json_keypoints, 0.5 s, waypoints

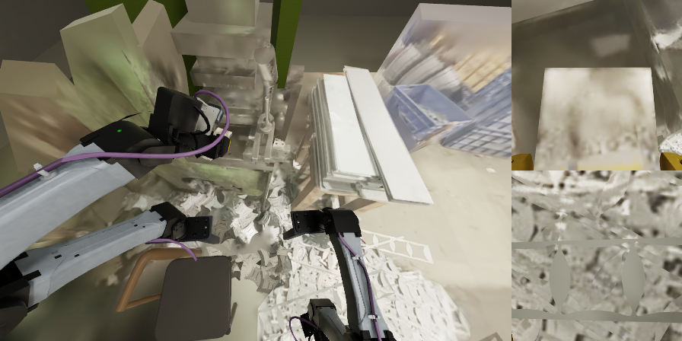R -391 -270 343, -48 -24 -85, -19 97 -17, 77. L 231 103 880, 66 -32 -68, -44 -90 -1, 52. Camera -84 9 1236, 49 -5 -87, -6 -100 3
{"right": {"points": [-333.4, -242.0, 444.1, -381.6, -317.3, 350.6, -399.6, -223.5, 334.5]}, "left": {"points": [151.8, 141.8, 961.1, 215.5, 71.2, 879.4, 247.2, 135.6, 880.1]}}

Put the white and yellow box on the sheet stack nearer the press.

{"right": {"points": [-332.1, -240.5, 443.4, -380.7, -315.0, 349.2, -397.9, -220.0, 333.7]}, "left": {"points": [152.7, 141.4, 963.7, 219.3, 72.2, 884.4, 248.8, 132.3, 884.9]}}
